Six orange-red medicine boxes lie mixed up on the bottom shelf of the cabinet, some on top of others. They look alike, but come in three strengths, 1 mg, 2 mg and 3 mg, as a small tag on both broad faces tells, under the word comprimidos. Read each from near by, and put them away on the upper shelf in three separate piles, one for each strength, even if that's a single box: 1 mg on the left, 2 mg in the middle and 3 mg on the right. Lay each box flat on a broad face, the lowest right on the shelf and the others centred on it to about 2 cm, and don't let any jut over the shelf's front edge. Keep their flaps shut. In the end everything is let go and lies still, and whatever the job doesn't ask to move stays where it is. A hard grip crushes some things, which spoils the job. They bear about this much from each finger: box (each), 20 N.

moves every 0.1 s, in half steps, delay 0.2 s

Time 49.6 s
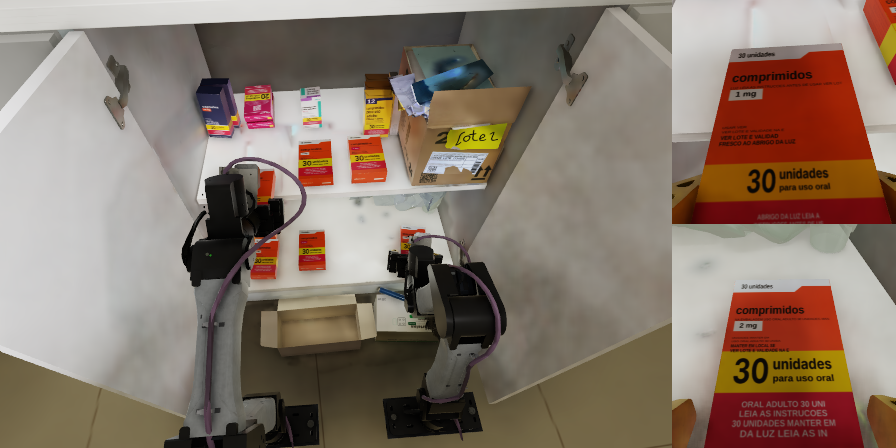C555 R551729385510552585599498489088 L455650368495556582600501506077

R502506520504500498495 L493480586512496499500
R502502518504500498495 L494484588512498499500
R503500514502500498495 L494482570512498499500
R503504512502500500495 L495494554512498499500
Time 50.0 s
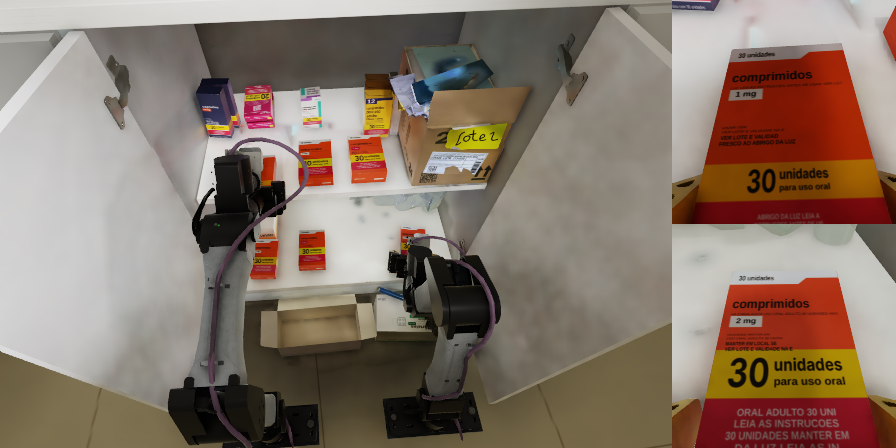C555 R550731386510551585599499489081 L454651380494556582600501507077

R503504510500500500495 L497502538510498499500
R503506510500500500495 L497508530510498499500
R503504508500500500495 L498520526506498499500
R502504504 L498522520
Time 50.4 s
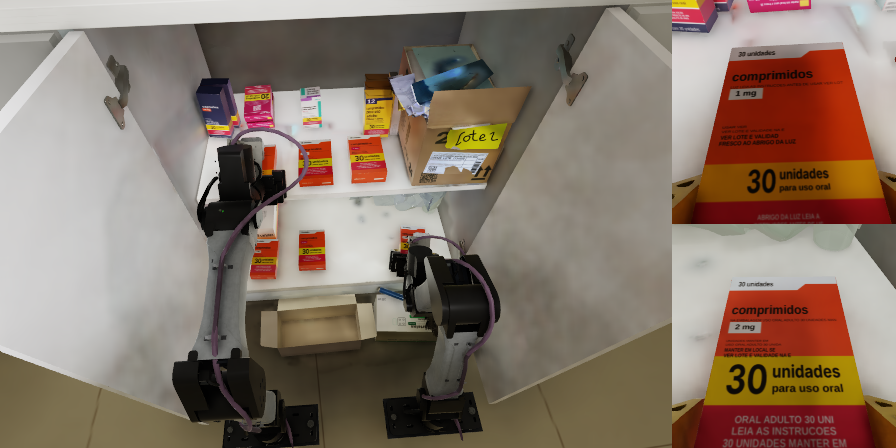C555 R551731387510551586599499489075 L454652387493554584600501507077

L499512516
L499508512
L499510510
L499510510
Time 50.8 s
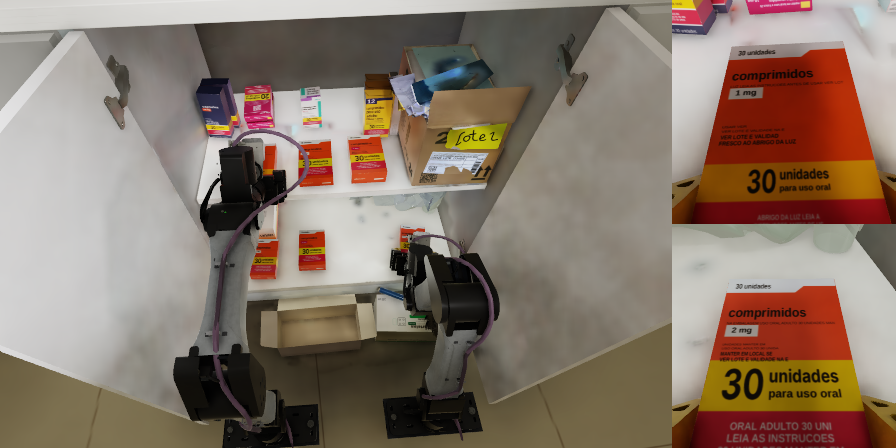C555 R551731388510550586599499489072 L454654389493552585600501507077

L499510510
R500488496498500500495 L499510508500498498514
R501474494498500500495 L500508504498500498513
R496452472498500500495 L500506502498500500507
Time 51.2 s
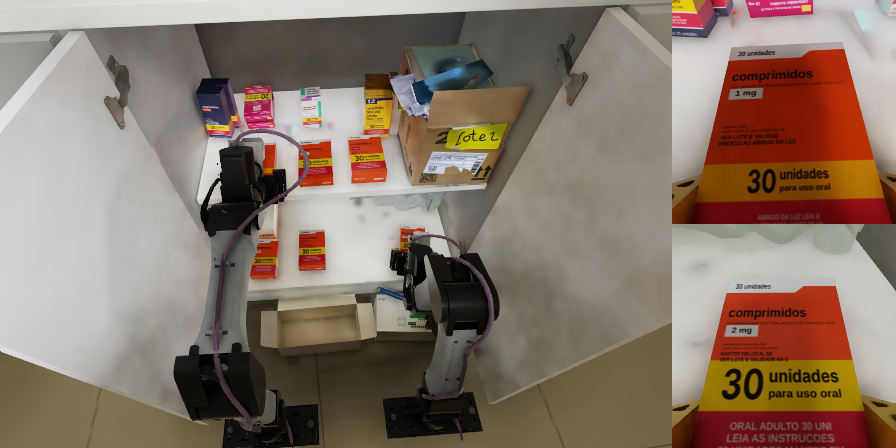C555 R551731388510550586599499489072 L454654390493551585600500508079

R494434453500500500508 L500504498
R492440455
R486446449 L501494494
R477454444494500499500 L501482490
